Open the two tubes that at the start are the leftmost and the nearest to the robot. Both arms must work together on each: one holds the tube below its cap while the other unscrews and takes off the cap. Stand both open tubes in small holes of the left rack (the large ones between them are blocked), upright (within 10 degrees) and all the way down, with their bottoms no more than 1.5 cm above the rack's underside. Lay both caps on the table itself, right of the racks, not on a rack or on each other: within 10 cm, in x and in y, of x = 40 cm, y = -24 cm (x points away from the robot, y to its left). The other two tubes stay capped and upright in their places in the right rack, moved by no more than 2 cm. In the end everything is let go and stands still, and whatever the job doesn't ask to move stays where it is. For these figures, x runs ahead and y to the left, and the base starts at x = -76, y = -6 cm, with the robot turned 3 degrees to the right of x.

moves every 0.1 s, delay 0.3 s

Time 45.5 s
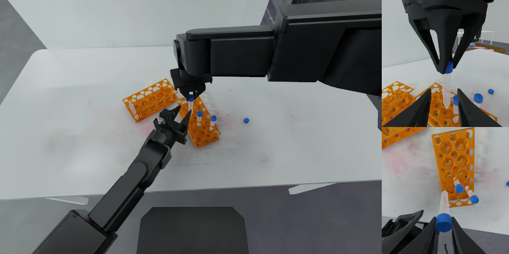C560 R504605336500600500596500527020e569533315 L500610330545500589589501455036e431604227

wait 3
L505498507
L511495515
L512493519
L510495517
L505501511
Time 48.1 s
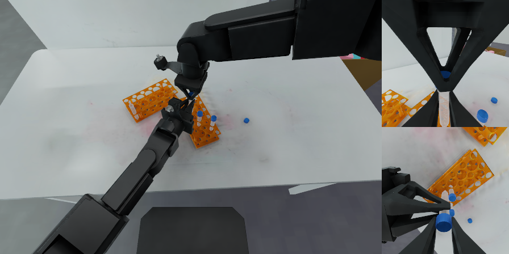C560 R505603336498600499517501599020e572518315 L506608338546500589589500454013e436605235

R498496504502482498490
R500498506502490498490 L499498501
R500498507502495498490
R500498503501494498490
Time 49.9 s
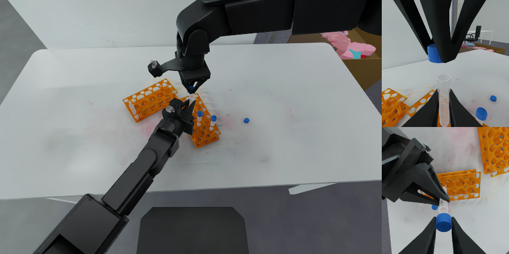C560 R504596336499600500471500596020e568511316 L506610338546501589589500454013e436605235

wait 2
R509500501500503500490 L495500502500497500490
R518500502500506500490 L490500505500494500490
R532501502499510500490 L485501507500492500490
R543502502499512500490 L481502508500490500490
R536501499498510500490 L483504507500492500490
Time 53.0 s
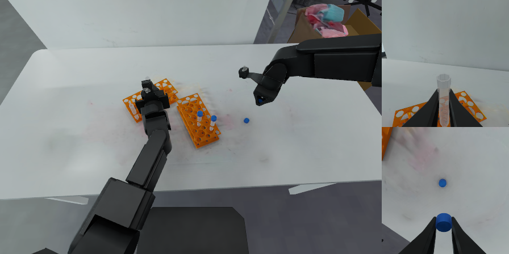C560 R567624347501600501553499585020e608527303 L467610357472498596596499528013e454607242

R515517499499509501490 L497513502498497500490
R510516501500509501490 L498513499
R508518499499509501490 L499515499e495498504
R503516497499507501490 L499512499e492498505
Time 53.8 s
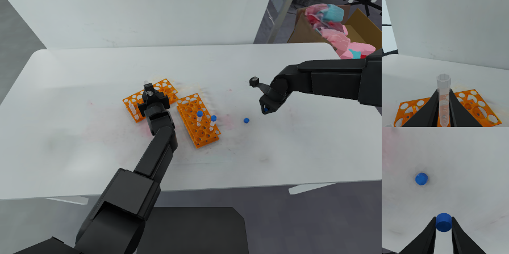C560 R578639348502600501571498571020e608536301 L464617359461499592592499539013e456606247

R499509499500504502490 L494506500
R499509498499504502490 L495507500e490498504
R497506498499503502490 L494505500e490498504
R496503499 L495502501500501504490
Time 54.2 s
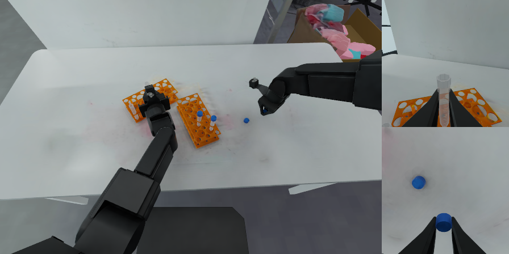C560 R578641349502600501573498568020e607538301 L464618359462499593593499538013e456606247

R496501498 L494502500
R496501498 L495502499
R496501498 L495501499
R496501498 L495501500
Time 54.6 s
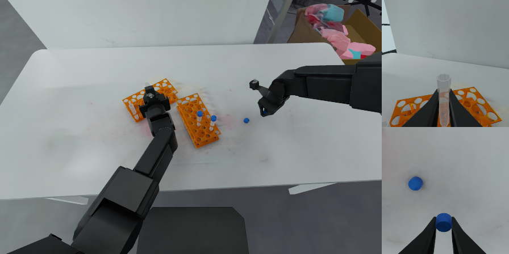C560 R579643348502600501574498567020e606540301 L464620359462499593593498538013e455606248

R497501498 L496501499
L498501499
hold
hold
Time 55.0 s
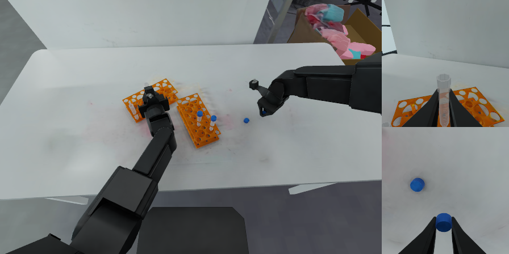C560 R578643348500600500575500566020e606540301 L464620359462499593593499538013e454606248

hold
R500501499 L498503500
L497506500
R500501500 L496507500
R500503501 L496508500
R500505501 L497508500
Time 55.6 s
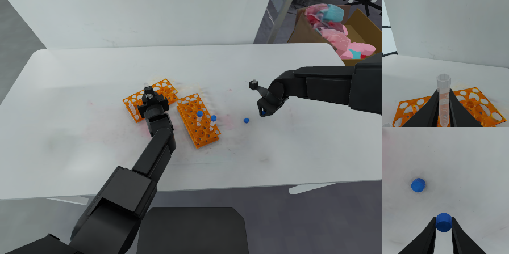C560 R578644348500600500575500566020e606541301 L463620359462498593593500538013e454606248

R500504501 L497506500
R501504501 L497505500e496498504
R502504502 L498505501e496498505
R502505501 L500503503
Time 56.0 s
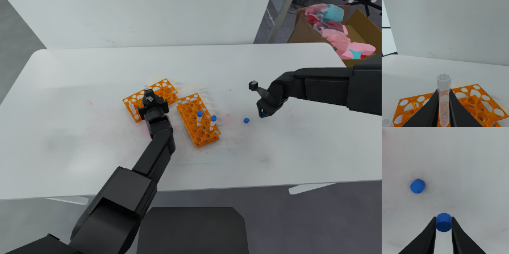C560 R577645348500600500575500566020e606541301 L463623359463498593593501537013e453605248

R501506500 L500505502
R501506501 L501506502
R502505501 L501506501
R503505501 L501505502
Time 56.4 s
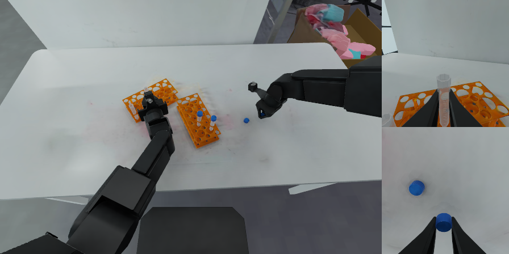C560 R577647348499600500576500565020e605542301 L462625358462498593593501538013e452605249

R503506501 L501505502
R502505501 L501505502
R502506501 L500506501e498498506
R502506501 L501506502e499497506
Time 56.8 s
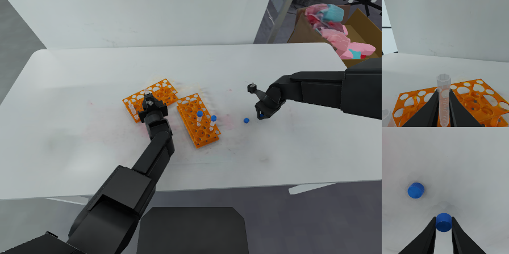C560 R577649348499600500576501565020e604544301 L462628358463497593593502537013e452605250

R503505501 L505502503
R503506500 L500504502
R503506501 L500506501
R503506500 L501505502
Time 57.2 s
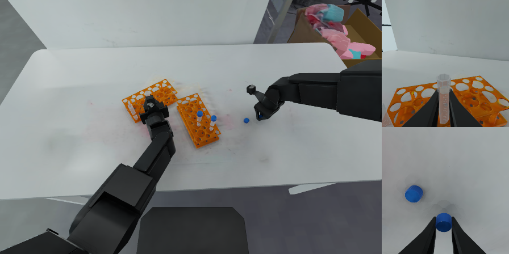C560 R577651348499600500576501565020e602545301 L462630358462498593593501538013e452605251

R503506500 L500505502
R503506501 L500505502
R503506500 L500504502
R503506500 L501506502
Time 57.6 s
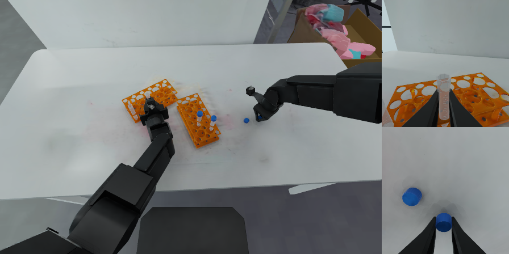C560 R577652348499600500576501565020e601547302 L462632358463498593593502537013e452604251

R504507500 L502506502e500497506
R504506501 L503505502e500497506
R504503500 L506500502
R504501500 L504498502
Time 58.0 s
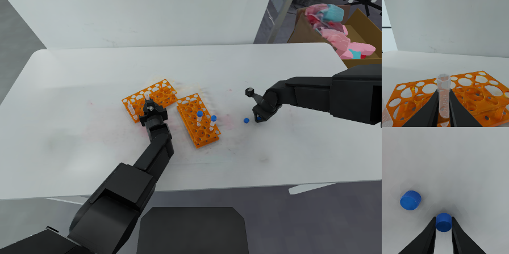C560 R577655348498600500576501565020e600548302 L460635358461498592592500539013e452604252

R504501500 L503498502
R504501500 L503498502
R504501500 L503498502
R503500501 L503498501
R503500501 L502499501
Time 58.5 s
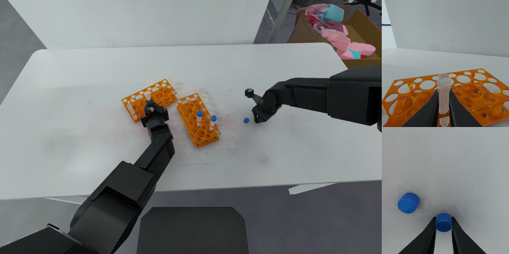C560 R577655348498600500576501565020e599549302 L462636358462498593593501538013e452604253

R500500500500500500490 L500500500
hold
hold
hold
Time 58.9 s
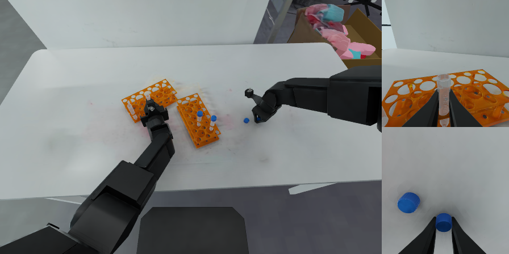C560 R577655348498600500575501566020e599549302 L461635359462498593593501538013e452604254

L500502500
L500504500
R500500500500500500517 L500503500500500500525
R500500500500500500517 L501501500500500500525
R500500500500500500516 L502499500500500500520
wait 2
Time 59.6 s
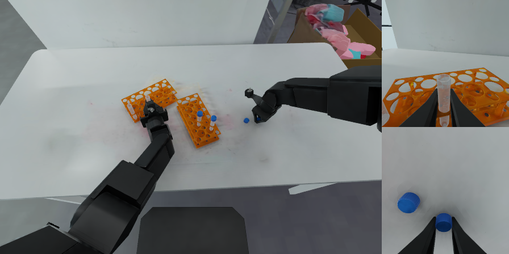C560 R577655348498600500576501566027e599549302 L461637359462498592592502538025e452604254

hold
hold
R500492499 L504495493
R500483499 L506492486
R498468500 L510480477
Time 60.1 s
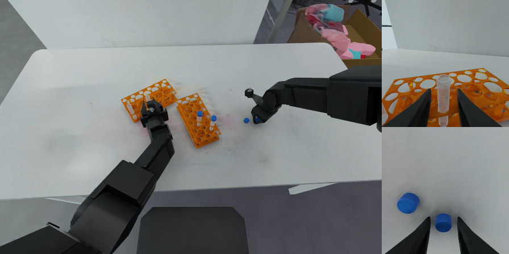C560 R577655348498600500576501566036e599549302 L461636359462498593593501538036e452604253

R502454504 L512474469
R503442507 L513460469
R499439504 L507450473503501499500
R495459502501499503500 L503464484503501499500
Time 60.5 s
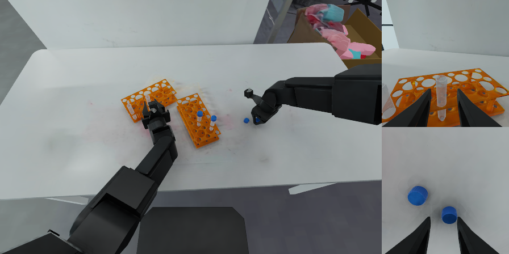C560 R576651346500600498575501566036e602546301 L465632354461500592592502539036e452605249

R493479503502499503500 L501483493503502499500
R496492501 L498500496
R497493500 L496503496
R499493500 L496503496
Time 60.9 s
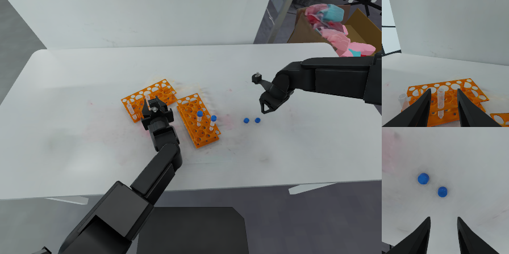C560 R577635348500600500576500565036e610535300 L469618346462498592592499538036e450607242

R499493500 L495504496
R501495500 L497503496
R502496502 L498501497
R501496502
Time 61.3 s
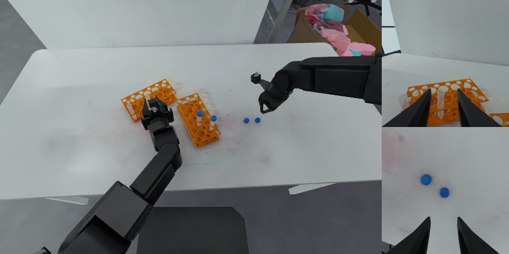C560 R576635347500600500575501566036e610535300 L468618346462498592593500538036e449607241

R500497502 L500498500
R500497502
R500497502
R500498502
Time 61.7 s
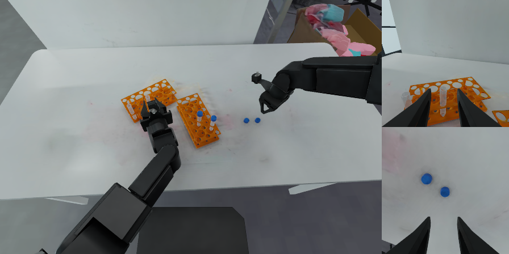C560 R577634347499600500575501566036e611534299 L468619345462498593593501538036e449607241

hold
hold
hold
hold
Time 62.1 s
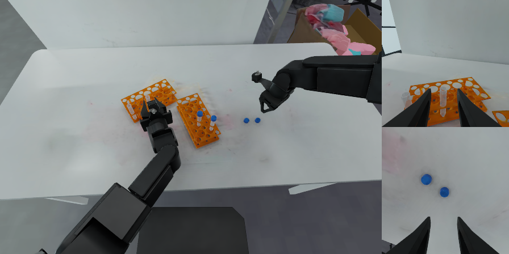C560 R577634348499600500575501566036e611534300 L468619345462498593593501538036e449607241

hold
hold
hold
hold
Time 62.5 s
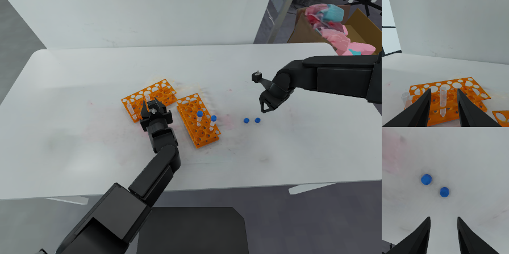C560 R577634348499600500575501566036e611534300 L468619345462498593593501538036e449607241

hold
hold
hold
hold
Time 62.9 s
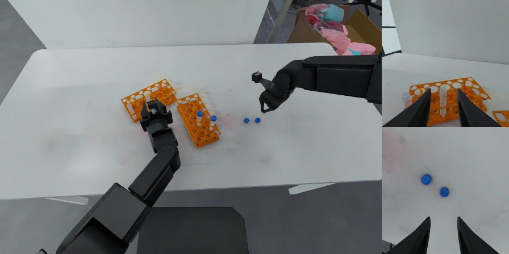C560 R577634348499600500575501566036e611534300 L468619345462498593593501538036e449607241

hold
hold
hold
hold
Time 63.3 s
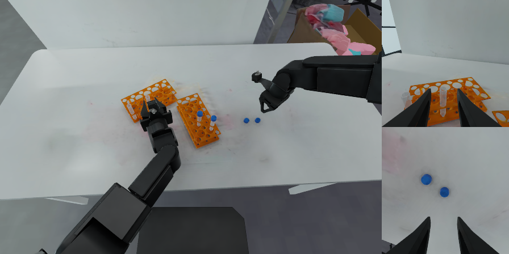C560 R577634348499600500575501566036e611534300 L468619345462498593593501538036e449607241

done
